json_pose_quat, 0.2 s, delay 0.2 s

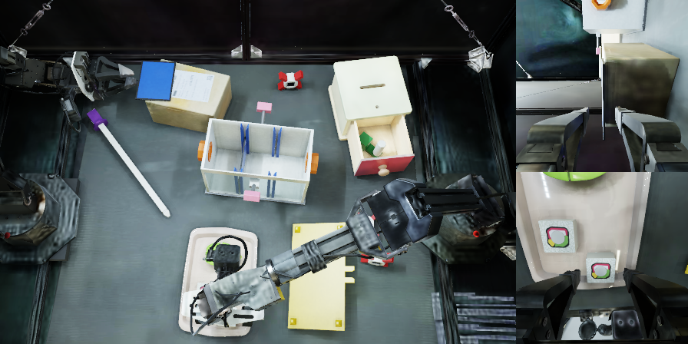R -205 33 40, 1 -2 -100, -6 -100 2, 52. L 313 262 104, -10 -99 -1, 1 1 -100, 30. Camera -308 -24 1066, 37 0 -93, 0 -100 0
{"right": {"position": [-0.205, 0.033, 0.040], "rotation": [0.012, 0.999, -0.032, 0.005], "gripper": 0.052}, "left": {"position": [0.313, 0.262, 0.104], "rotation": [0.033, -0.039, -0.711, 0.702], "gripper": 0.030}}

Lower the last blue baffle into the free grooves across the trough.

{"right": {"position": [-0.207, 0.036, 0.055], "rotation": [-0.001, 0.999, -0.037, 0.000]}, "left": {"position": [0.311, 0.261, 0.103], "rotation": [0.036, -0.037, -0.710, 0.703]}}
